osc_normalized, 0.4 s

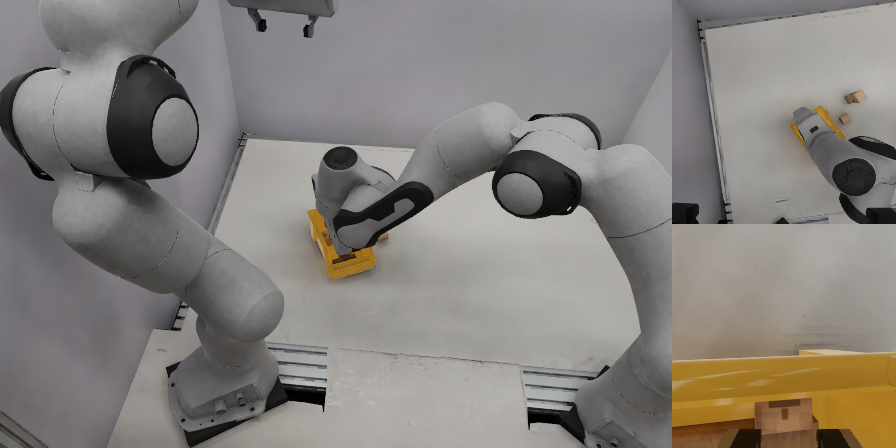R 392 236 52, 16 11 -98, 89 42 19, 25. L 425 319 562, 0 -1 -100, -15 -99 1, 78. Camera -434 123 993, 67 8 -74, 11 -99 0

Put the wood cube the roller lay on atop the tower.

[-0.003, 0.001, -0.022, -0.004, 0.002, 0.004, 0.29, 0.000, 0.000, 0.000, 0.000, 0.000, 0.000, -0.99]
